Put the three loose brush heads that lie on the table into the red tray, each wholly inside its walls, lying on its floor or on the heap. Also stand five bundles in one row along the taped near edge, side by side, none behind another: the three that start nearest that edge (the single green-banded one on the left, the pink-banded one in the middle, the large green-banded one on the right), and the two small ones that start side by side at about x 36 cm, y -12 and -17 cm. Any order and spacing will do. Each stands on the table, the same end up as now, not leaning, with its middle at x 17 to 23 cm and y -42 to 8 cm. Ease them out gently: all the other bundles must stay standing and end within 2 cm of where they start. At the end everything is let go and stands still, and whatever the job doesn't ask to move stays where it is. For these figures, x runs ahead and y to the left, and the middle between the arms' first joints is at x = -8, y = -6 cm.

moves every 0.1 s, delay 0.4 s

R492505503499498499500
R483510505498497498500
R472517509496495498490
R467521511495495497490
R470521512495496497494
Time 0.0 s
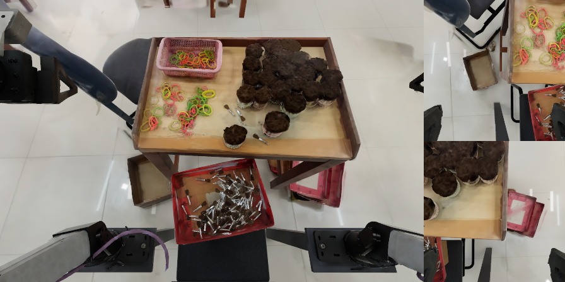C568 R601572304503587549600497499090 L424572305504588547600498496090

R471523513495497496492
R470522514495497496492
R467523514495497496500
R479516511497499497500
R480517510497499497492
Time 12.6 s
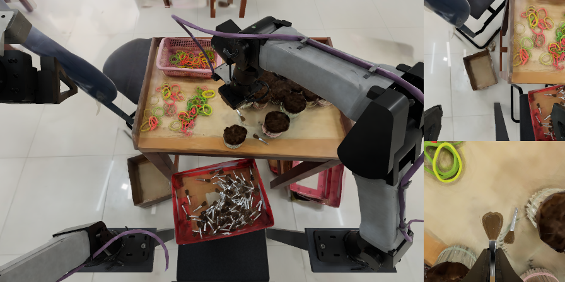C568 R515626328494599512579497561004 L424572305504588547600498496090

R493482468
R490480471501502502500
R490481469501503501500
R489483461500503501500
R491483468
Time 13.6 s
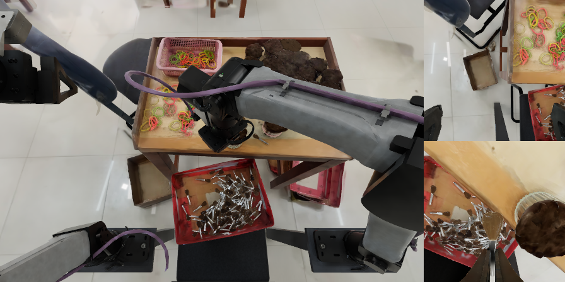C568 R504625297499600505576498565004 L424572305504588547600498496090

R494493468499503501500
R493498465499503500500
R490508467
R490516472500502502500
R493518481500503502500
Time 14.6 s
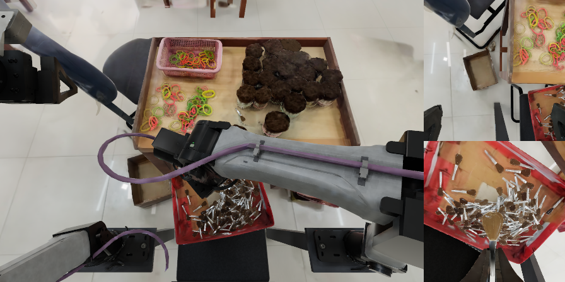C568 R498633272503600502575497567004 L424572305504588547600498496090

R493532500501501503500
R495540500
R497532499
R497533500
R495533501
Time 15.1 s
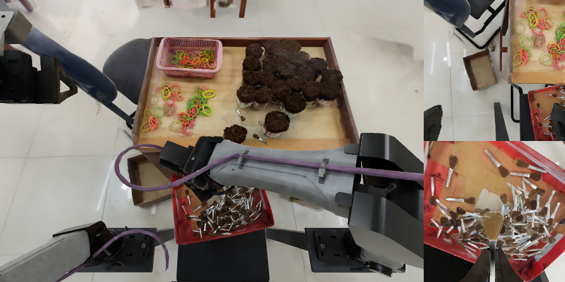C568 R497646272502600502576497565004 L424572305504588547600498496090

R495540501
R498532500
R498529499
R496523500
R496524501
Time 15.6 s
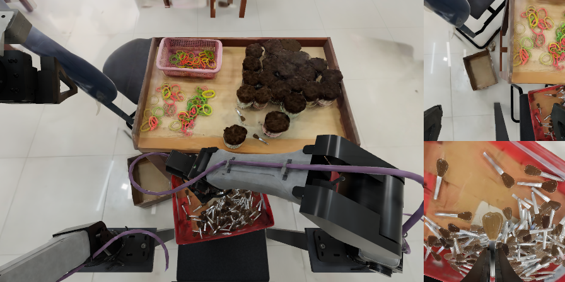C568 R497661272502600502576498565004 L424572305504588547600498496090

R499523499
R501519499
R500515499
R499512499
R500511499
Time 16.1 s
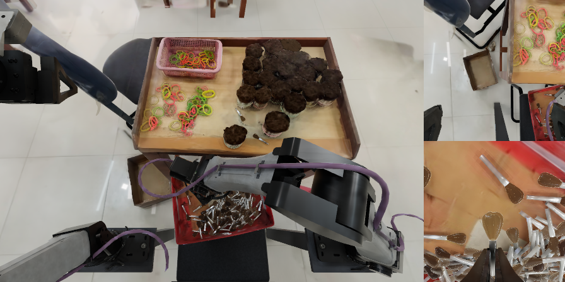C568 R497673272501600502576498565004 L424572305504588547600498496090

R501510498
R501510499
R501510499
R501508498
R501504499
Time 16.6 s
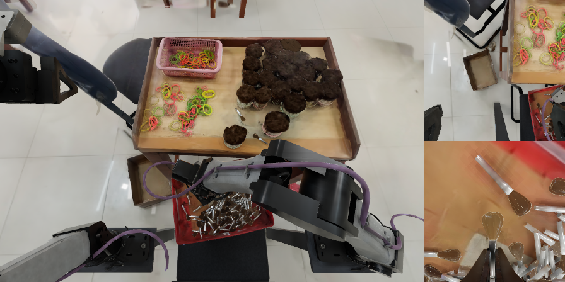C568 R496678272500600502576498565004 L424572305504588547600498496090

hold
hold
hold
hold
R501501499
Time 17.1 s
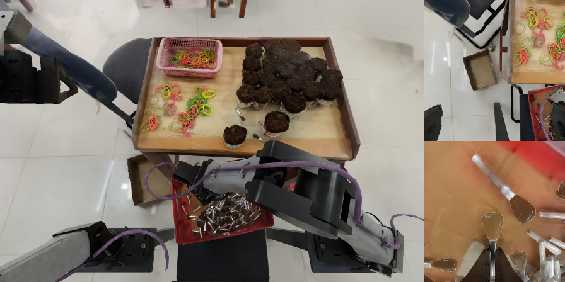C568 R497681272500600502576498565004 L424572305504588547600498496090

hold
hold
R501501499
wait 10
R501501499499500500521
R501501499499500500521
R500499500500500500513
R498496502
R498496502
R498496501
R497483502
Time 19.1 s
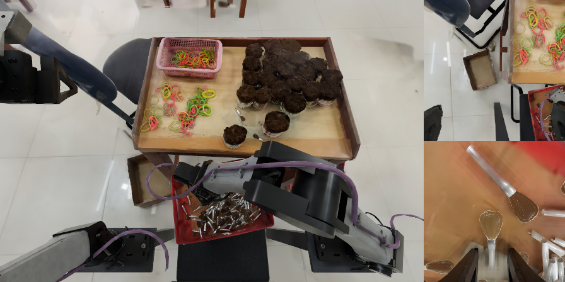C568 R497682271501600501576498565023 L424572305504588547600498496090

R497470502
R497448502
R494426503
R490409505502500504500
R490427505503500505500
R494431504502500503500
R501432501
R502421500
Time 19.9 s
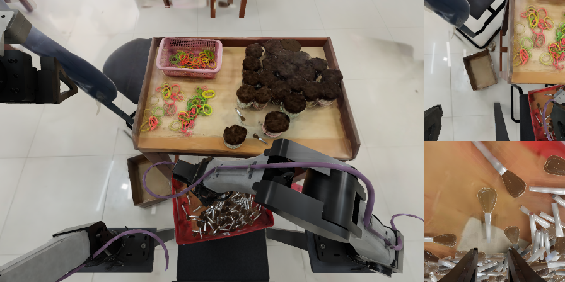C568 R499673270504600499576497565024 L424572305504588547600498496090

R500410506502501502500
R500428506503501503500
R506431508503502502500
R516441518503506500500
R520438530505510500500
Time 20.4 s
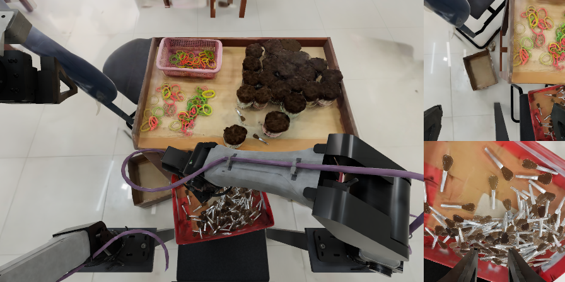C568 R496650272503600500576498565024 L424572305503588547600498496090

R522445541507514502500
R525455547509515502500
R526465546510515502500
R524473546511515502500
R522475547512515503500
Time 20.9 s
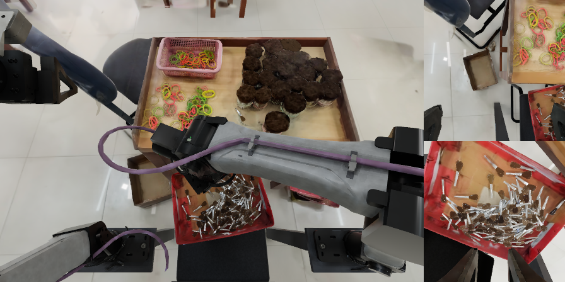C568 R497631276503600500580498560024 L424572305504588547600498496090

R520475549513515504500
R513475538512510504500
R511475540512511505500
R512476544513512506500
R514478550514514506500
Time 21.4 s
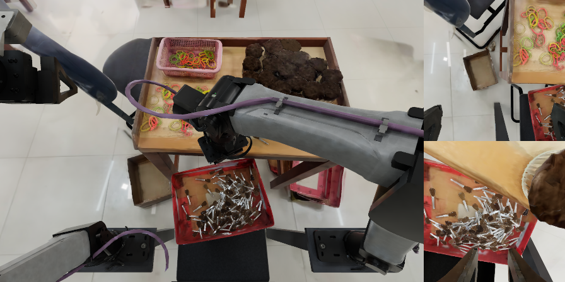C568 R507627292506600505590493543024 L424572305504588547600498496090

R512480542512511505500
R513481544513511504500
R513483545513512504500
R515486549513514504500
R516493549512515504500
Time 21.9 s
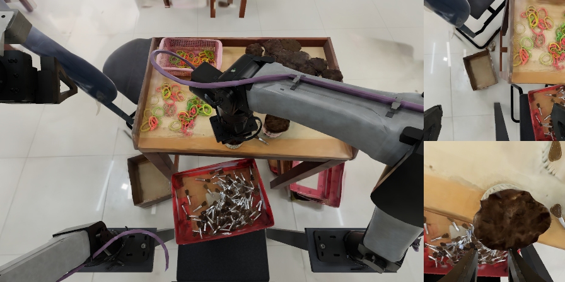C568 R513626304506599510596492528024 L424572305504588547600498496090

R516500546511515503500
R510509536509511503500
R505512528509507503500
R502512522508505503500
R502510517507503502500
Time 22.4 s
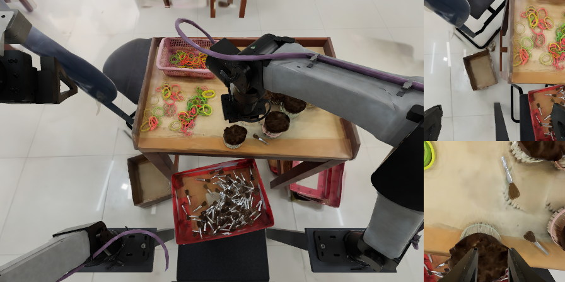C568 R519625318504598517599493512024 L424572305503588547600498496090

R502508516507503501500
R502507515507502501500
R503505514506502501500
R504504513506501500500
R505503513506501500500
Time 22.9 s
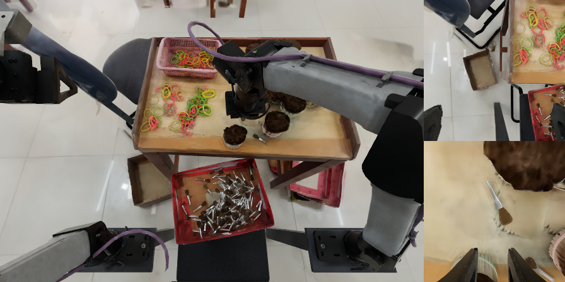C568 R521632324504598519600495504024 L424572305503588547600498496090

R506504513506501500500
R506504513506501500500
R506502513506501500500
R505498512505501500500
R505496511505501499500
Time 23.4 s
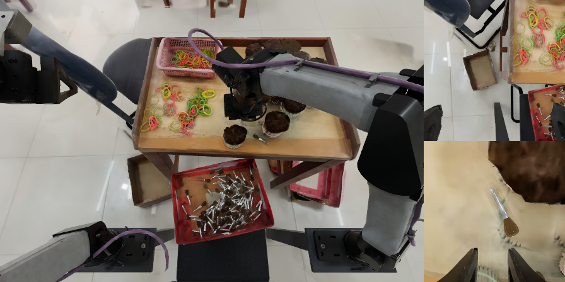C568 R520636325503598521600496504024 L424572305503588547600498496090

R505494510505501499500
R505494510505501499500
R505493510505501499500
R505493510505501499500
R505493510505501499500
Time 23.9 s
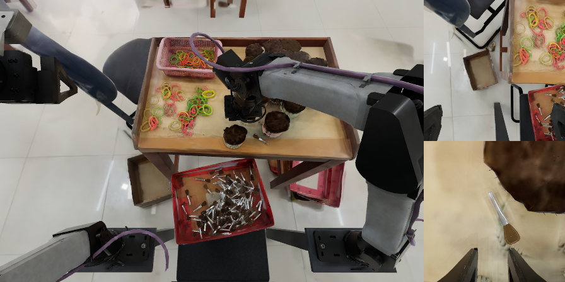C568 R520639326502598521600497503024 L424572305503588547600498496090

R505493510505501499500
R505493510505501499500
R504493509505501500500
R503493507504500500500
R501494504
R501495502
R501495501
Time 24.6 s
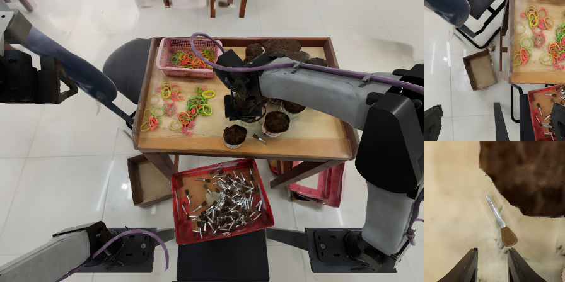C568 R521639327504597523600496502024 L424572305503588547600498496090

R501495501
R501495500
R501495500
R501495500
R501494500
R501494500
R500494501
R500494501
R500494501
R500494501
R500494501
R500497502
R500499503502500499500
R500501503
R500504503503500499500
R499507503503500499500
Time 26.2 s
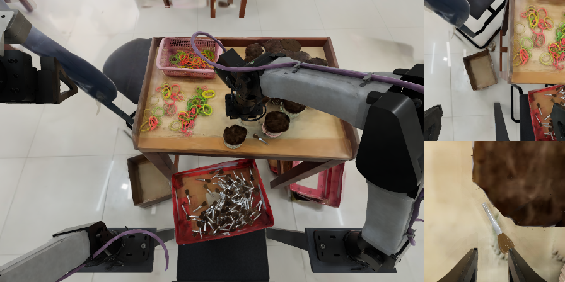C568 R521639328504597525600495502024 L424572305503588547600498496090

R500508502
R499508503503500499500
R499510503503500499500
R499510502503500499500
R499511502503500500500
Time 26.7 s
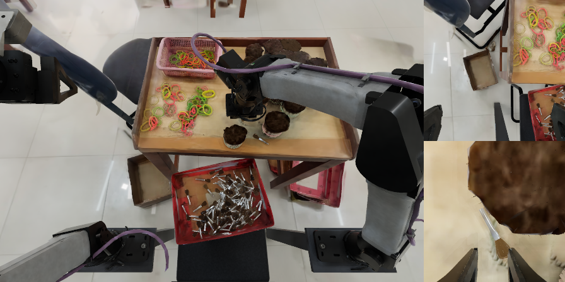C568 R522639329505596527600494501024 L424572305503588547600498496090

R499512502503500500500
R498511502
R498510503503499500500
R497511503504499500500
R498512501
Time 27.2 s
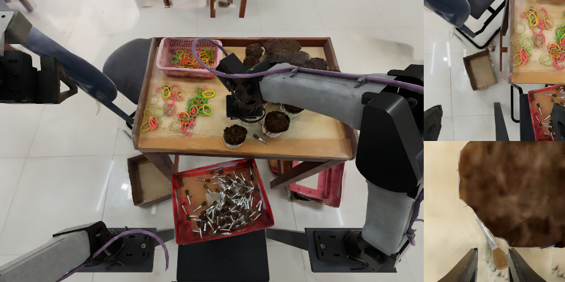C568 R522642330506595531600494501024 L424572305503588547600498496090

R498512501503499500500
R498513500
R498514498
R500517495500499500500
R500520494500499499500
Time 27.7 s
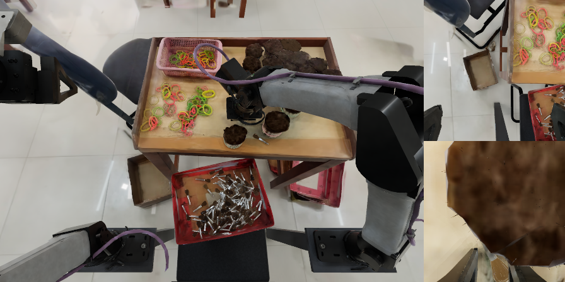C568 R523644332506594535600494500024 L424572305503588547600498496090

R501521492
R500500500500500500500
R500500500500500500500
hold
R499501498
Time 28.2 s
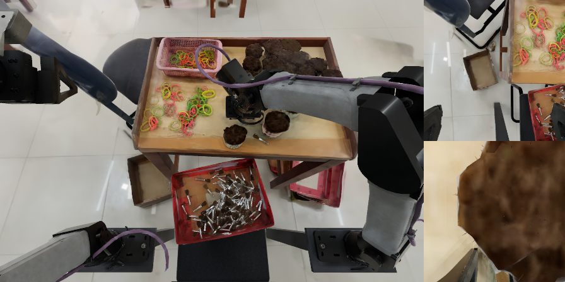C568 R522644334503591541600497499024 L424572305503588547600498496090

R499501498499500500495
R499501498499500500495
R500501498499500500494
R500501498499500500494
R499501498499500500494
R499501498499500500494
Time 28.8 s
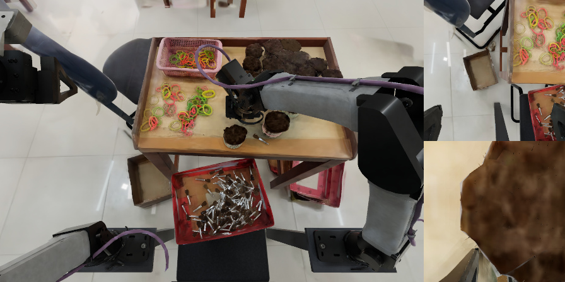C568 R521644335503591541600497499021 L424572305503588547600498496090

R499501498499500500495
R499501499500500500495
R499501499499500500495
R500501498499500500495
R500503497
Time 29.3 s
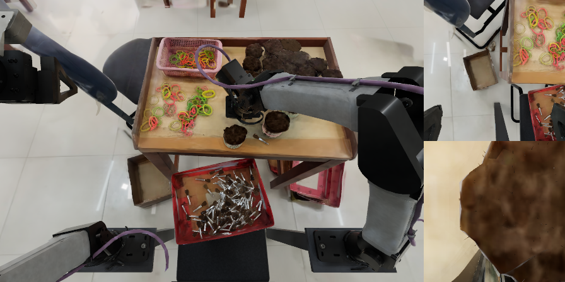C568 R522644335503591541600497499010 L424572305503588547600498496090

R500504496
R500504496
R500504496
R500504496498499500507
R500504496
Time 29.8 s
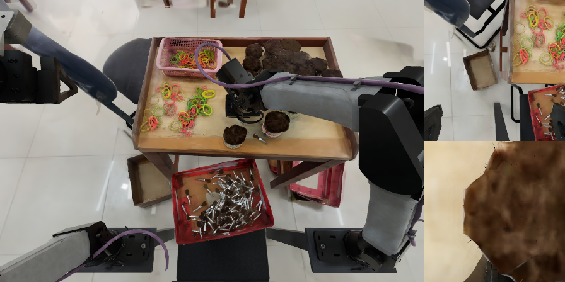C568 R521643335503590543600497499000 L424572305503588547600498496090

R501504496
R500504496
R501504496
R500504496
R500504496
R500504496
R500504496
R501504496
R500504496
R500504496
R500504496
R500504496
R500504496
R501504496
R501504496
R500504496
R500504496
R501504496
R500504496
R500504496
R501504497
R501504496
R501504496
R500492491498500500514
R500480486498500500509
R500469483497504502513
R498458483497508504507
R495452489498514508513
R493450496498518510508
R493455501498522511513
R496463503498525510509
R500472505498527509512
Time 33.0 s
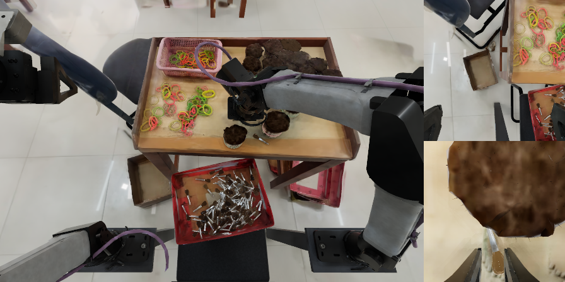C568 R523640330506593536600495496020 L424572305503588547600498496090

R502480507498528507508
R503489509497528506512
R505497512497529504508
R506501512497529504511
R506501512497529503508
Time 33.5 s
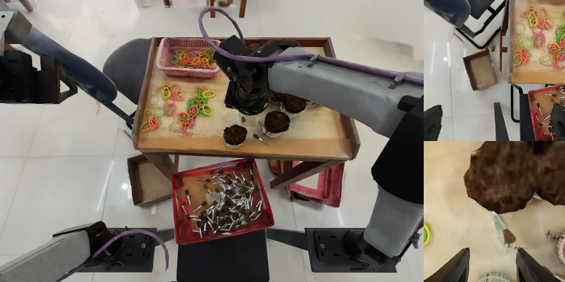C568 R521627330505595532596504472039 L424572305503588547600498496090

R506499512498529503511
R505498512499527503508
R506499508500522502500
R506499507500520501507
R505499508500520500507
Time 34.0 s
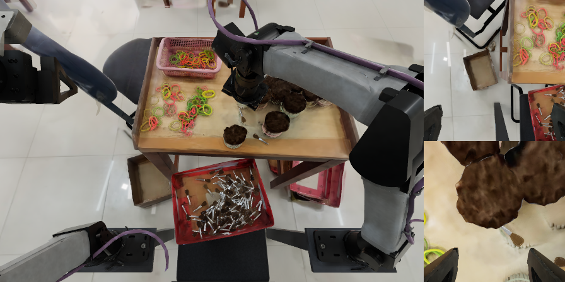C568 R522626335510596527582507443057 L424572305503588547600498496090

R504499511501519500500
R506500509501518500500
R508500507500517499500
R507498506501512499500
R505498505501508499500
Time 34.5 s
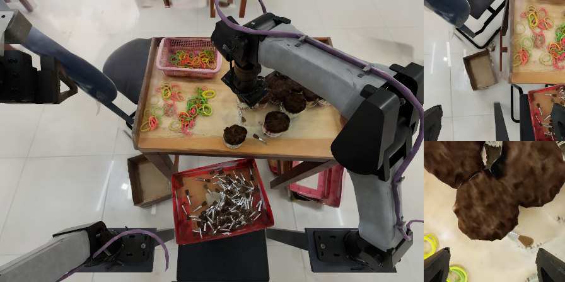C568 R522626338513597523565509425070 L424572305503588547600498496090

R505499502501505498500
R504499502501504498500
R503498504502503499500
R503498504502503499500
R502498505502502499500
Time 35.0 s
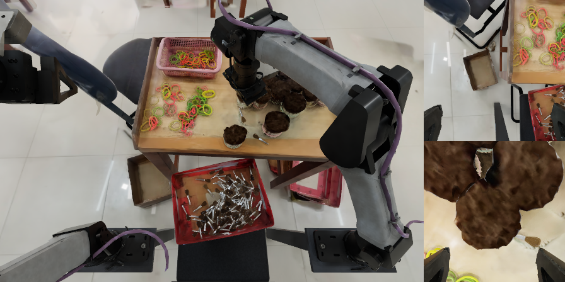C568 R523626340515597520554509416070 L424572305503588547600498496090

R502498505502502499500
R502498505502502499500
R502498505502502499500
R502498505502502499500
R503499504502502499500
R503500503
R503500502
R502501502
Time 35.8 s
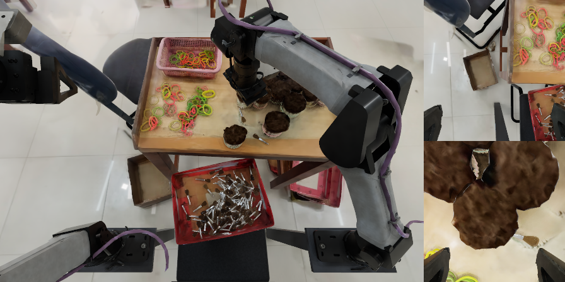C568 R523626340515597519553508416070 L424572305503588547600498496090

R502501501
R502500501
R502501501
R502501501
R502501501
R502501501
R502501501
R502501501
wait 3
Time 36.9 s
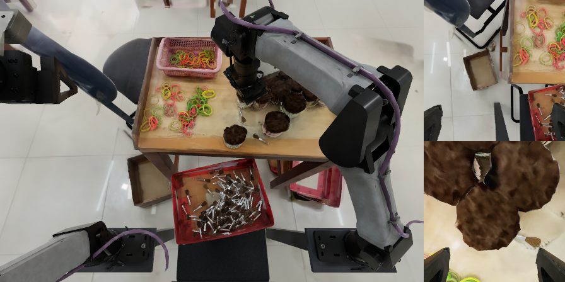C568 R524626340516597520552509415070 L424572305503588547600498496090

hold
hold
hold
hold
R502510501498500499500
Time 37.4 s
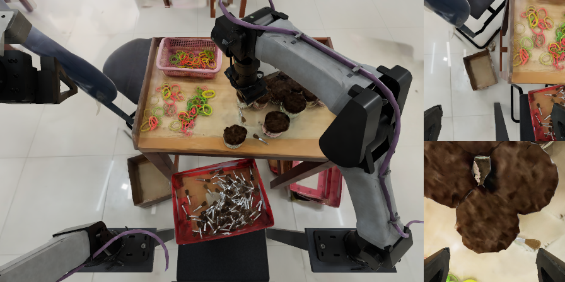C568 R524626341517596520552509415070 L424572305503588547600498496090

R504519502497501498500
R504522502496501497500
R504524502496500498500
R502519503
R501513504499500500500
R500510503
R500512501
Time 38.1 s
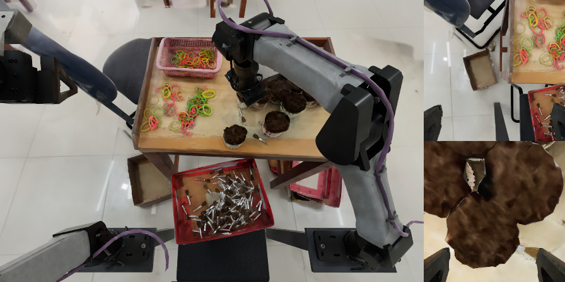C568 R525631341519597517551505414070 L424572305503588547600498496090

R500512500
R501512500
R501512501
R500512502499499500500
R499509501499499500494
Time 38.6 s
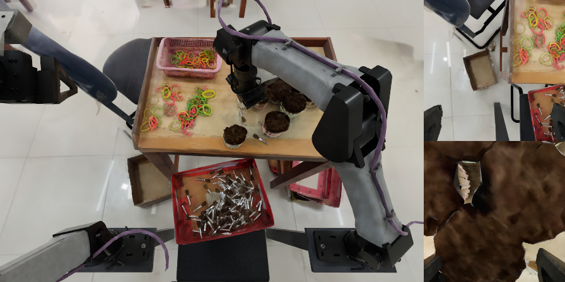C568 R526635342520597516550504414070 L424572305503588547600498496090

R499507501499498500494
R499504500499498499488
R499503499499498499488
R500503499498498499488
R500503498498498499488
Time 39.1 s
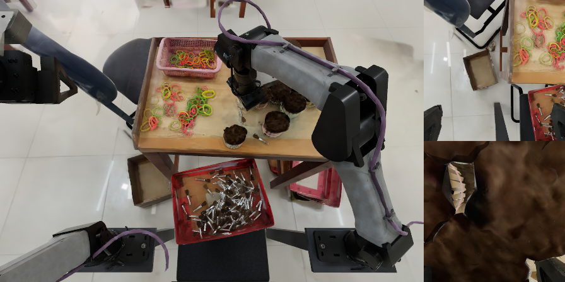C568 R527639342520597516550504413066 L424572305503588547600498496090

R500503498498498499488
R500503498498498499494
R499503499498498499494
R499503499498498499494
R499503499498498500504
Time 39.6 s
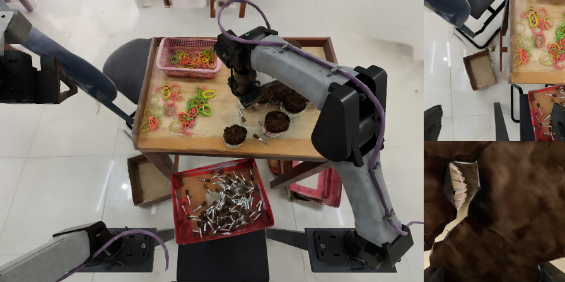C568 R527639343520597516550504413052 L424572305503588547600498496090

R500503498
R499503498
R499503498
R499503499
R500503499
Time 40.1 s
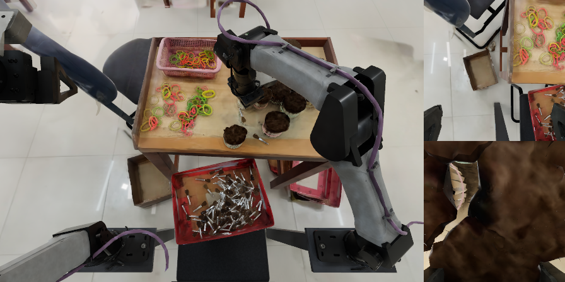C568 R527639343520597516550504413052 L424572305503588547600498496090

R499503498
R499503498
R499503499
R499503499
R499503498
R499503498
R499503499
R499503499
R499503499
R499503498
R499503498
R500503498
R500503499
R499503498
R499503498
R500503499
R499503499
R499502499
R499491498500499501500
R498479498501499501500
R490472493502497502500
R481466489503496502500
R471465484504495504500
R459464479506493505500
R462467480506494505500
R463467478506495505500
R465467478506496506500
R465467478505496506500
